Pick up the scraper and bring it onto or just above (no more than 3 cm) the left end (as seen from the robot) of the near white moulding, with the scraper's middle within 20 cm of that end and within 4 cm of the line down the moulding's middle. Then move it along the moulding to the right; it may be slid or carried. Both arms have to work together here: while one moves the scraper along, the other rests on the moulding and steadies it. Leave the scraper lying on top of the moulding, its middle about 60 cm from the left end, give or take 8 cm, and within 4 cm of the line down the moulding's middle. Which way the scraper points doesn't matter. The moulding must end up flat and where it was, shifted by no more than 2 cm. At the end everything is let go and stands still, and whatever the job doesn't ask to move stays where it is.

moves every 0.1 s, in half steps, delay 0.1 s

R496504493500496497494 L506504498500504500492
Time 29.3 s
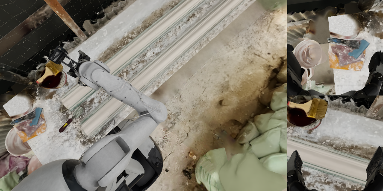C582 R405653318431557545553498585121e507654252 L297649219455558568583500555121e332659114

R494508487500492497494 L512508495500508500492
R486518467501484494490 L524516488500516500487e502480449
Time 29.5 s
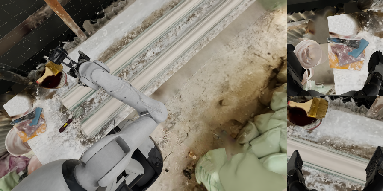C582 R405653317431558543552497586118e507654252 L298650219456558569585500553116e332659112

R482526453502478490492 L534522482500522500491e508474431
R476532442501472486489 L538530474497526503488
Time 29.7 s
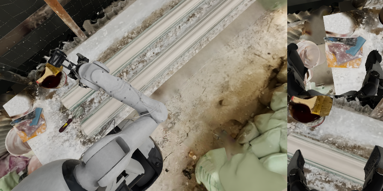C582 R403655314430559539546496589111e508654252 L301651218462557572588499547108e333658107

R475534438501470486493 L544532474497530500492
R484522459501478492500 L529524482499520498495
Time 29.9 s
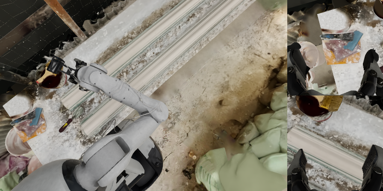C582 R401659308429563532536493593105e508653253 L306654216470558576593500537101e336656101

R483522457501478492493e509478514 L528522480500518500491
R478530448501474489493e506474521 L542526479500528500492
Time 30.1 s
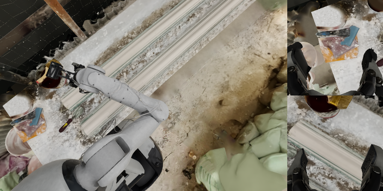C582 R399661303428564527528492596102e509651254 L309656214475558578595500530097e339656097

R484526459501480489495 L530524483499520498495
R481522458502478490492 L527524483499518498491
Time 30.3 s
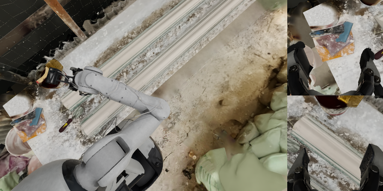C582 R397664298429567521520491598097e510649255 L313659212483558580598500520091e342655093

R477526447503472487493 L540526480500526500492
R483522457501480492500 L529524482499518498495
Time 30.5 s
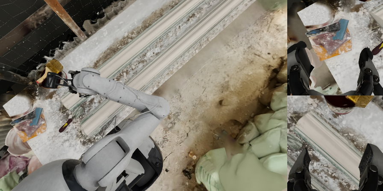C582 R395667293430570515511489599092e509648257 L316661211490558581599500512086e344654091

R483520457501478492493 L529524482499520498491
R478528445501472489493 L540528480500528500492
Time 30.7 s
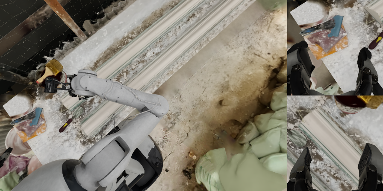C582 R393669289431572510503489599089e508647259 L320663209496558581600500504081e347653088

R484522461501480492500 L527524483499518498495
R482520463502480490493 L529524482499518498491
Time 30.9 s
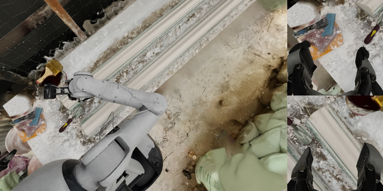C582 R391672283434575504493489599084e506647261 L324666207504558581600500495076e349652086

R478528451503472487494e469500525 L540526480500528500492
R480520460501478492500e478494521 L529522482499520498495
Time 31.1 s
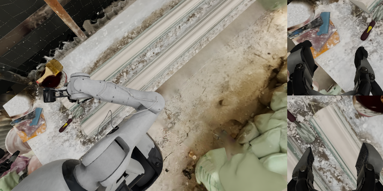C582 R389674279437577499484488598079e504647262 L327668205511558581599500486070e350651084

R484522461501480492492 L527522483497520500491
R479528450503474487493 L540528480500528500492
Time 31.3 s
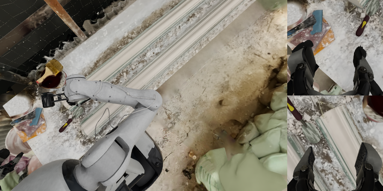C582 R387677274439579494476489596076e500648265 L330670203517558579598500479066e350650083

R481520458501480492500 L531524485499520498495
R478518461501478494493e470496520 L530524483499518498491e491480486
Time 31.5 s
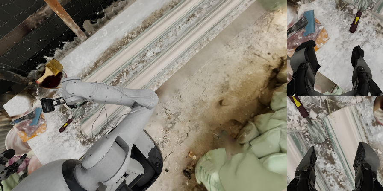C582 R385680269443582489467490594071e497649266 L334672202525558578595500470060e350649082

R478528451501472489493e459494526 L542526479500528500492e486474486
R484522461502480490495 L532526482497520500495
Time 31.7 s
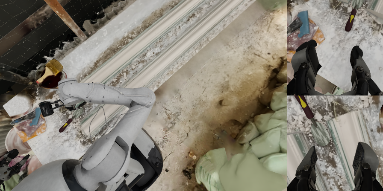C582 R383682265447583485459490591067e493650268 L338674200531558576592501462055e350647081

R480520460502480493492 L530526483497520500491
R479528450501472489493 L542528479500528500492e476476493
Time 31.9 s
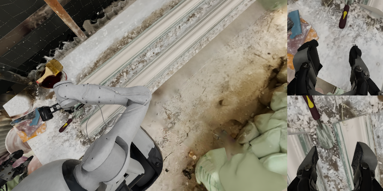C582 R382684260451585482452491587063e489650269 L341677198536559572589500455051e348646080

R483522457501478492500e459488523 L531522485499520498495e471466490
R481518461502482493493e463478528 L532524482496520498491
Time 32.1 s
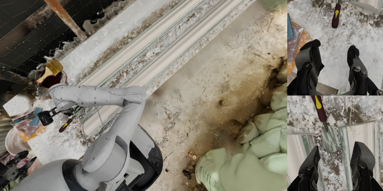C582 R380687255456587477444493582058e484652270 L345679197543558569585501447045e347644080

R485524466504480489493 L533524481498524501492
R483522460502478490500 L531520485500520500495e477480501
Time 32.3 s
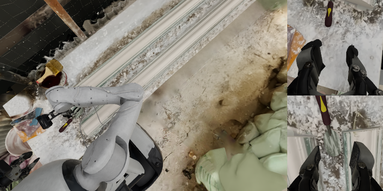C582 R378689251460588475438494578054e481650272 L348682194548559565580500440040e344642079

R489512478501488494500 L518510493502510499500e469468497
R490508482499490496500e479474522 L515514490497510500500
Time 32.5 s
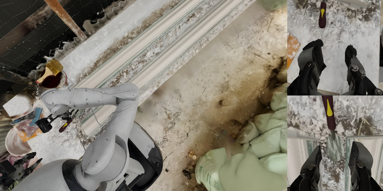C582 R377691247465590473433496574051e476651273 L351683194552558562576501436037e343640079

R490512482502490496500e478466526 L517514489497512500500
R493512488503490495500 L516510492500512500500
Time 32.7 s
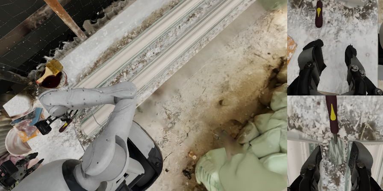C582 R376692245467590471430497572051e474649275 L353684192554559560574500433037e340638079

R494510487502492496500 L512508493500508500500e473472502
R493506488500492497500 L511508494500506500500e470466501
